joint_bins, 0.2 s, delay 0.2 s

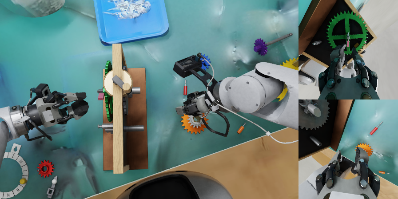R joints -46 -31 23 -112 5 25 44, 328 -126 116, 13 51 -85, 21 -85 -48, 44. L joints 45 -53 -27 -52 -65 11 -70, 421 130 150, 6 -97 -22, 69 -12 71, 17. Camera 233 5 946, 17 -5 -98, -30 -96 0

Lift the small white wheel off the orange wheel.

145 120 113 126 105 142 155 95 128 128 128 128 128 128 128 36
